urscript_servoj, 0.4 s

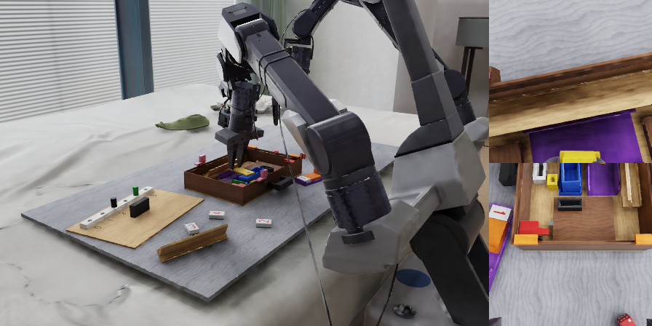R joints 26 109 -81 35 0 -65, 343 -158 130, -2 20 -98, 100 -3 -2, 94. L joints -41 134 -109 36 21 -23, 386 41 63, 17 -3 -98, -20 -98 -1, 19. Camera -256 941 436, 54 -78 -32, -82 -57 0
servoj([0.4590, 1.9083, -1.4091, 0.6166, 0.0014, -1.1412]) # right
rq_move(2) # right
servoj([-0.7090, 2.3326, -1.9068, 0.6268, 0.3638, -0.3956]) # left
rq_move(203) # left

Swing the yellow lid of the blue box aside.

rq_move(0) # right
servoj([-0.6974, 2.3323, -1.9168, 0.6647, 0.3980, -0.7001]) # left
rq_move(255) # left
